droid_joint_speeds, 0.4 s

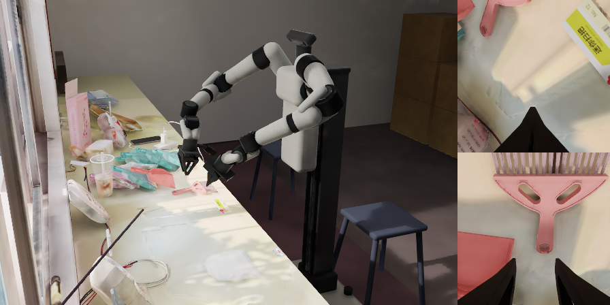R joints -51 30 -58 -93 -52 -39 -72, 464 -34 86, 18 0 -98, 0 100 0, 36. L joints -51 69 -72 -110 -31 -10 -25, 431 153 102, 38 -43 -82, -54 61 -57, 0. Camera 927 1693 812, -33 -88 -34, -94 35 0

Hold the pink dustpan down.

[0.01, 0.00, 0.00, 0.00, -0.01, 0.00, 0.01, 0.58, 0.00, 0.00, 0.00, 0.00, 0.00, 0.00, 0.00, 1.00]
